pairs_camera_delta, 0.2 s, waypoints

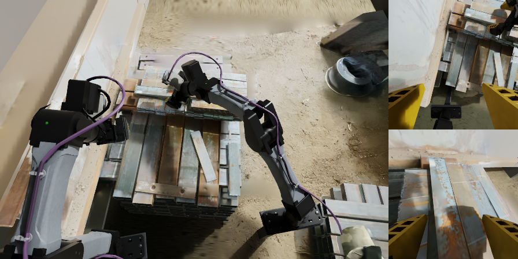R -93 -165 1013, -66 -6 75, 36 -90 24, 93. L -258 10 683, -9 6 99, 98 -15 10, 93. Camera 889, 0 -50 -86

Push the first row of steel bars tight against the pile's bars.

R: position x=+18 y=-21 z=+13 rotation rx=+1.5 ry=+2.1 rz=+3.5 | L: position x=+0 y=+0 z=+0
